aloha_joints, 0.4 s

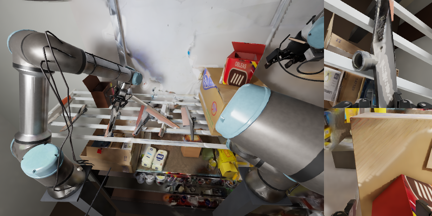R joints 44 -128 111 -95 -71 -42, 366 -527 414, 48 -2 -88, 1 100 -2, 88. L joints 59 -60 95 -91 -81 -48, 491 367 38, -39 42 -82, -14 85 50, 33. Camera -253 2 679, 76 2 -65, 2 -100 -1
[1.025, -1.056, 1.660, -1.584, -1.411, -0.840, 0.37, 0.764, -2.231, 1.942, -1.656, -1.240, -0.736, 1.00]

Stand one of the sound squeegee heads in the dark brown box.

[1.015, -1.115, 1.678, -1.579, -1.392, -0.863, 0.00, 0.764, -2.231, 1.942, -1.656, -1.240, -0.736, 1.00]
